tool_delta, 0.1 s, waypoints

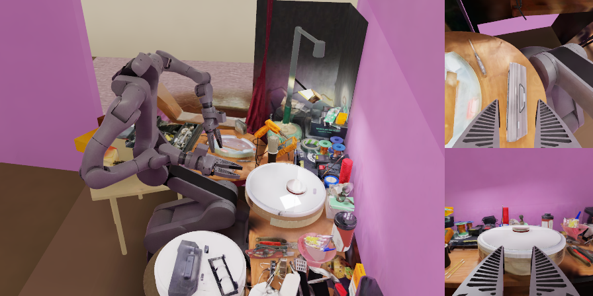R 69 1067 1371, 97 14 -22, -22 0 -98, 54. L -32 1251 1827, 20 92 -33, -50 -19 -85, 74. Camera 1370, 0 56 83, 100 0 0

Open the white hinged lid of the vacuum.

R492504538513501508501 L500500500500501500499
